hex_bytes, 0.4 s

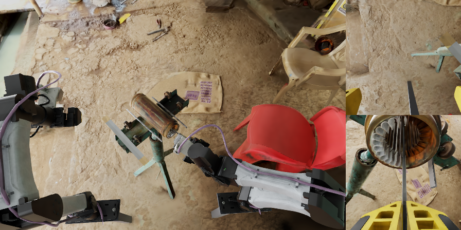R 47 738 323, -41 48 78, 56 -54 63, 4. L -396 591 342, -2 91 42, 100 0 7, 94. Camera 1583, -1 86 52, 100 1 0

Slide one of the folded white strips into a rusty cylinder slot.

8257FF847800800800FB5800800800800800800000
